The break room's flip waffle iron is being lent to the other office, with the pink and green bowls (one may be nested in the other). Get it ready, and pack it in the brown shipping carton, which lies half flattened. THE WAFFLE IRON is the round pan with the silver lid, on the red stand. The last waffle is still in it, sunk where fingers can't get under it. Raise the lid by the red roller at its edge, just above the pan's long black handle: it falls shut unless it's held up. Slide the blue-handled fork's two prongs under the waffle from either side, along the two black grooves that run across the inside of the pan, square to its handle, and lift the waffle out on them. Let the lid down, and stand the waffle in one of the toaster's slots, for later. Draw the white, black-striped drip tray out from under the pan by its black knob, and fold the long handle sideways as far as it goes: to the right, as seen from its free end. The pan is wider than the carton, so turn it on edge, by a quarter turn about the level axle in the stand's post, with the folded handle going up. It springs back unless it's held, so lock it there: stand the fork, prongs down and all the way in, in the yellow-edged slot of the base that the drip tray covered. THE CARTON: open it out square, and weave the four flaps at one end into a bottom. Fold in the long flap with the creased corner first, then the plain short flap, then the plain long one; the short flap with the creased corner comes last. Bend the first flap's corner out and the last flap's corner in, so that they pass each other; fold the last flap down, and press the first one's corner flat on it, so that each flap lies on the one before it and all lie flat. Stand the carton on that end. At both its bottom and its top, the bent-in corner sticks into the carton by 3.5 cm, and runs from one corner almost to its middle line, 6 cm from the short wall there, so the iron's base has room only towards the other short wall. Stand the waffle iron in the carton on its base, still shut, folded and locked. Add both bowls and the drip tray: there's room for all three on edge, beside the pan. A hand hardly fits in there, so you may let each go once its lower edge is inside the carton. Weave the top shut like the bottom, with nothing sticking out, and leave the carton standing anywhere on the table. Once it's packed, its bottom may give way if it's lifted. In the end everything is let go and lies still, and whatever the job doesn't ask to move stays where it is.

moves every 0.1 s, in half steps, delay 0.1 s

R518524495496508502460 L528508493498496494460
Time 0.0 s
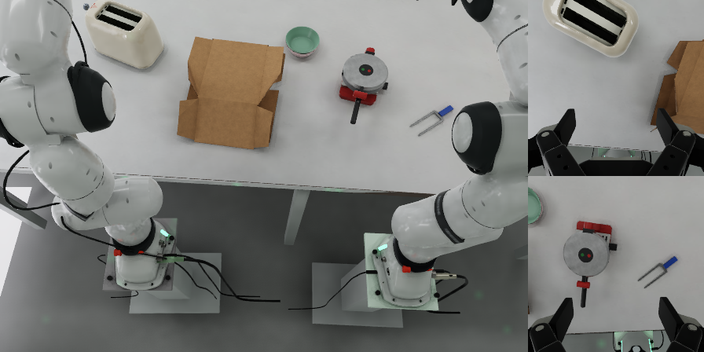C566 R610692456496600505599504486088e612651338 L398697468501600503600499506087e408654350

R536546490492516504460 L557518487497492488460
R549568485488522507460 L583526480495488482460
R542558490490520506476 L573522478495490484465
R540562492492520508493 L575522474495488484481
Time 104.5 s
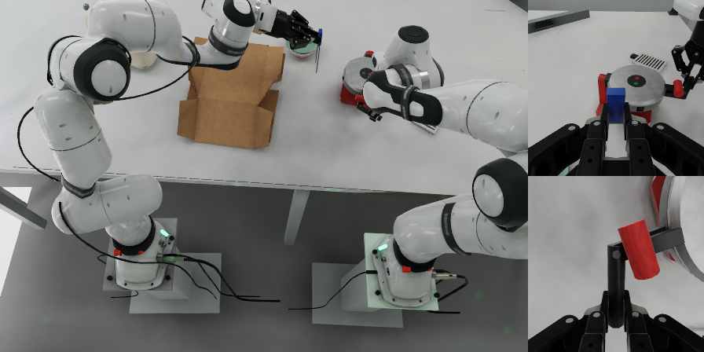C566 R588768419499600499552501585017e616650315 L543735467591542502502500400018e412670384

R494502540500464498490
R494502542500462498490
R494502542500466498490
R494502544500464498490
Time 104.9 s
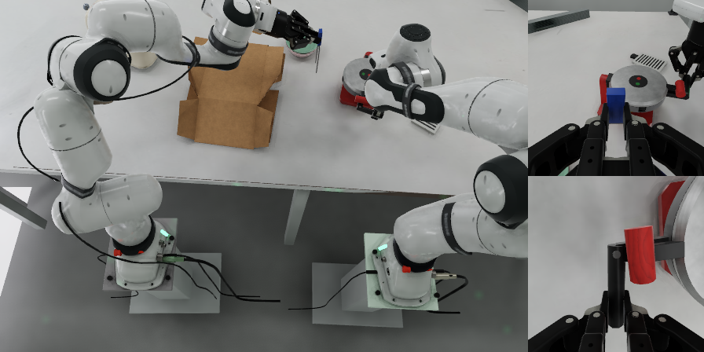C566 R589767421499600499535501594017e616650316 L543735467591542502502500400018e412670384

R494502546500460498490
R494502544500464498490
R494502540500476498490
R492502536502486498490
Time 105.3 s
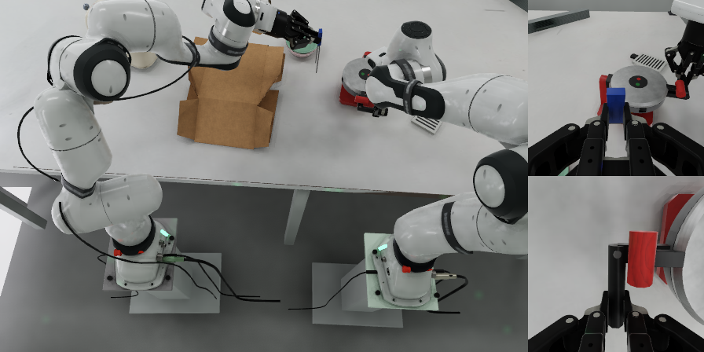C566 R590767423499600499518501598017e616650318 L543735467591542502502500400018e412670384

R490502533502490498490
R488502533502492498490
R488502533500494498490
R488502533
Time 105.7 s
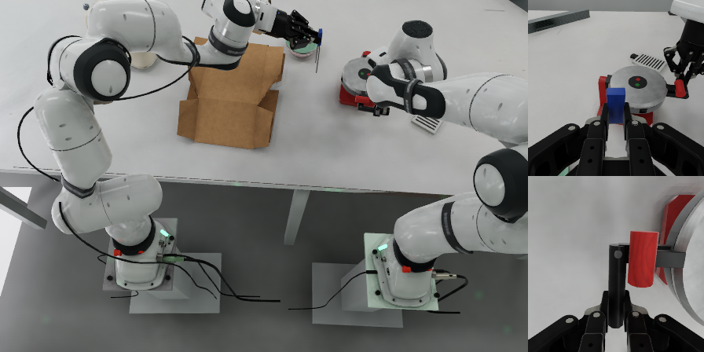C566 R590767423499600499515501599017e616650318 L543735467591542502502500400018e412670384

R488502533
R488502531
R493500512500496498540
R500498492498500500540
R502474492498500500540
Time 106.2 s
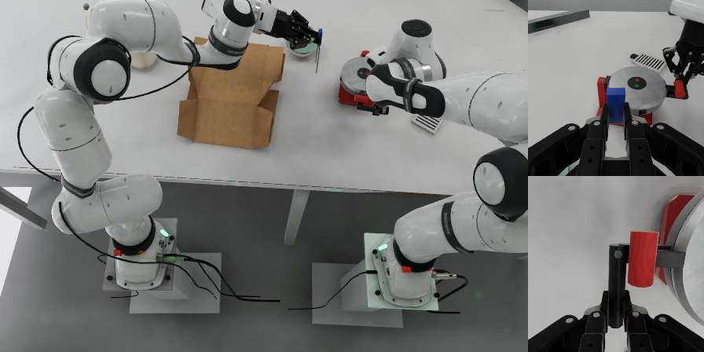C566 R590767424499600499514501599023e617650319 L543735467591542502502500400018e412670384

R506450494498502500540
R508434496496508504531
R510426499494514508518
R514448501491528516500
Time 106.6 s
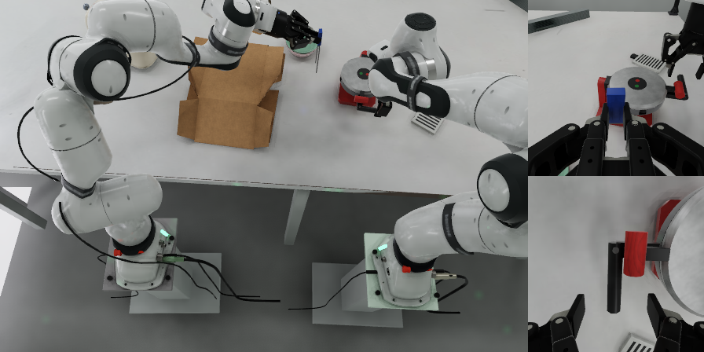C566 R590760425498600500515500599070e618650316 L543735467591542502502500400018e412670384

R514472503487538523500
R514494505485546527500
R514506507483550529500
R514510507484550531500
